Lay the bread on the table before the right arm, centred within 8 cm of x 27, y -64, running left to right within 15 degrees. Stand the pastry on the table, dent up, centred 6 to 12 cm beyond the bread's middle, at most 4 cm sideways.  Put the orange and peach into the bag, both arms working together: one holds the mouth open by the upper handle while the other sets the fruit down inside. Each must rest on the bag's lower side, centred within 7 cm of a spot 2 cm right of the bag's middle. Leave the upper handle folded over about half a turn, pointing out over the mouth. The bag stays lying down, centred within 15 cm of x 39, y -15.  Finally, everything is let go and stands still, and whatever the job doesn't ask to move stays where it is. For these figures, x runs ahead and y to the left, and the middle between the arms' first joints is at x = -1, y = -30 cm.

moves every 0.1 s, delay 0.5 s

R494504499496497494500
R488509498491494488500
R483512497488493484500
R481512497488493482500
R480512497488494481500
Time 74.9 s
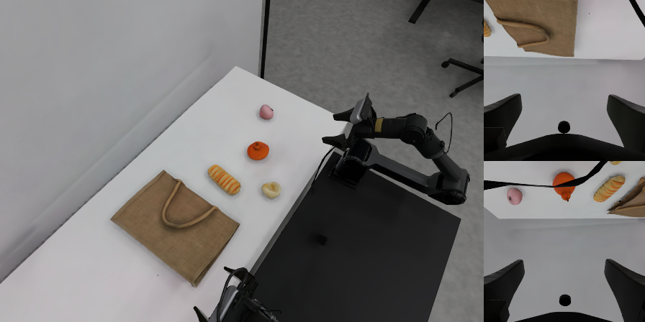C560 R571682388422550537453493412100 L487682274432551553441505419100

R479512498489495481500
R477512497489496480500
R476513496489497480500
R474514496490498480500
R473516498492498479500
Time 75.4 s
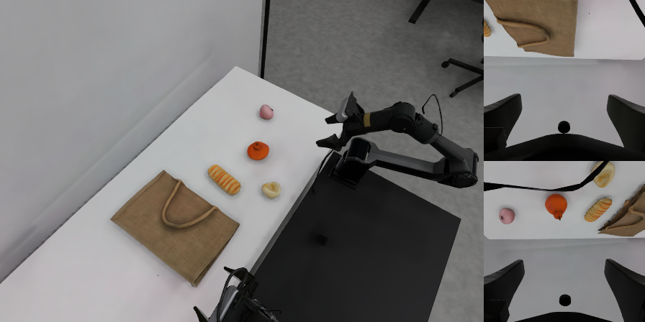C560 R565686387430567524459489410100 L487682274432551553441505419100

R469519499493499478500
R466521498493500478500
R464522498495502480500
R464522498496502482500
R467520498497502485500
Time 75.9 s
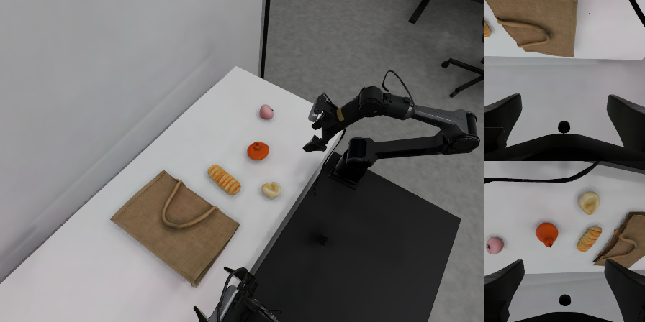C560 R555692385452587507460485409100 L487682274432551553441505419100

R467520498498503487500
R465521498499504489500
R464523498499505489500
R475516499500503492500
R474515499501503494500
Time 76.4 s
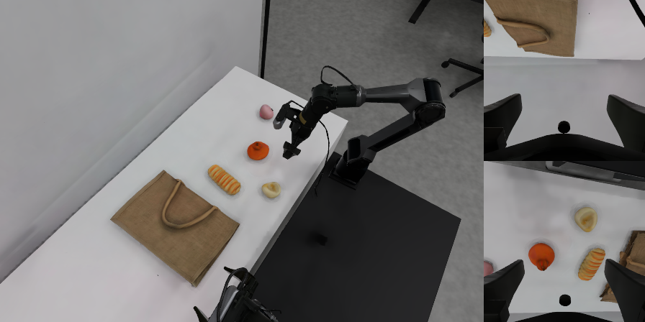C560 R541702384480598498456489411100 L487682274432551553441505419100

R471517499501504494500
R465521498501505493500
R477516499501503495500
R476516499501503496500
R472518499502504497500
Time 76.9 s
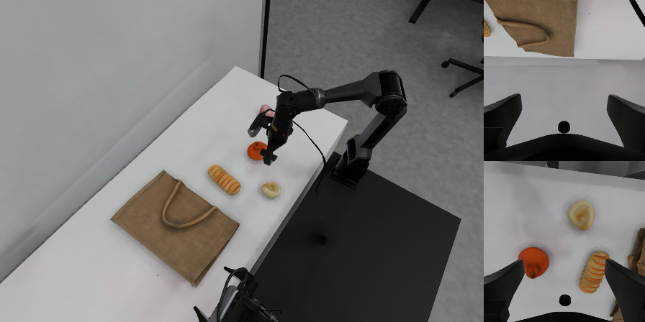C560 R528710383495600495450493414100 L487682274432551553441505419100

R465522498502506496500
R476516499502504497500
R476516499502504498500
R473518499502505498500
R466522498502506499500
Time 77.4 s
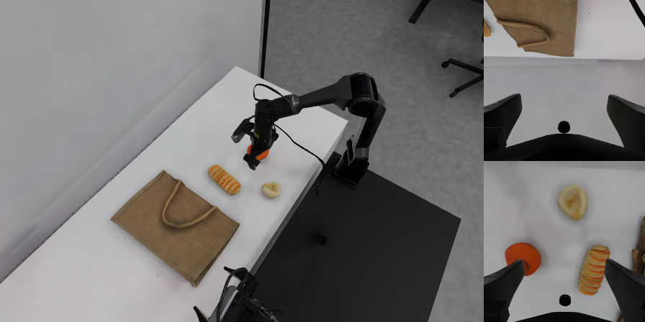C560 R516717382500600495445496417100 L487682274432551553441505419100

R477516499501504498500
R477516499501504499500
R472518499502505500500
R469521498502506500500
R479516498502504500500
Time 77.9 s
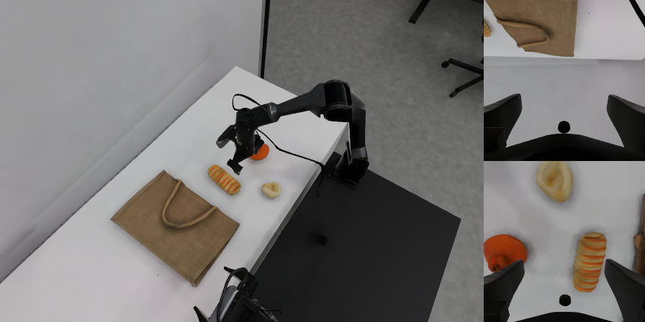C560 R503725381502600496439498421100 L487682274432551553441505419100

R484515499502504500500
R485514500502503500500
R484514500501503501500
R486513500
R489510500501502500500
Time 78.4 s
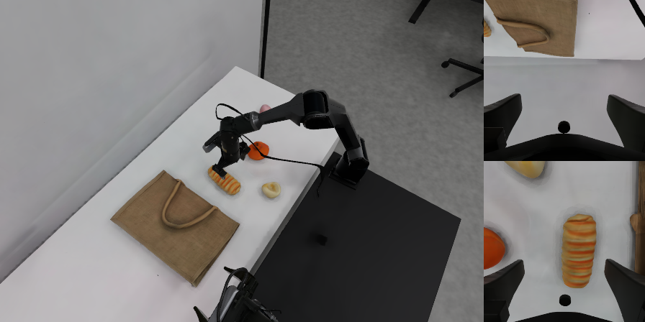C560 R491733380501600497433499426100 L487682274432551553441505419100

R491509500
R494509500
R496510500
R496510500
R496510500
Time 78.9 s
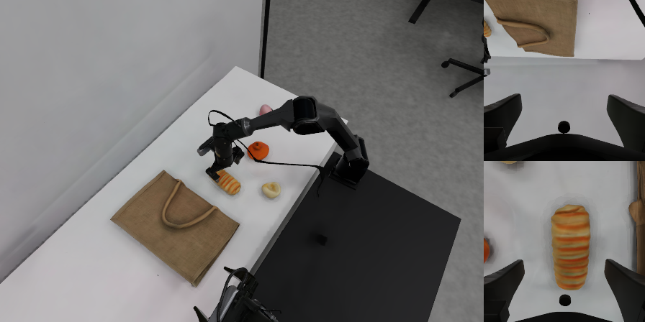C560 R486738379501600498430499429100 L487682274432551553441505419100

R496507500501500502500
R496504500
R498503501
R500503501
R501503501
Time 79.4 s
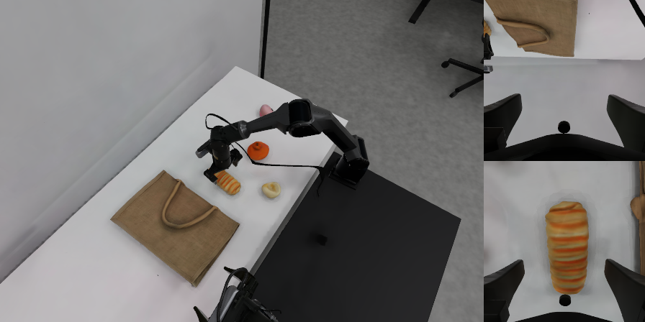C560 R484742379502600498429500430100 L487682274432551553441505419100

R502503501
R501503501
R501502500
hold
hold
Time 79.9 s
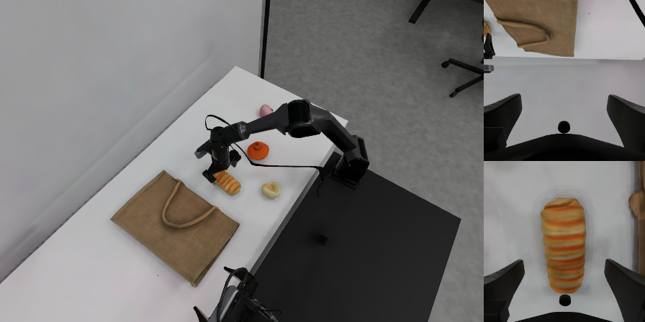C560 R483743379499600498429498430100 L487682274432551553441505419100

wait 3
R500509500
R500516500
R500517500
R500515500
R499513500
R498511500
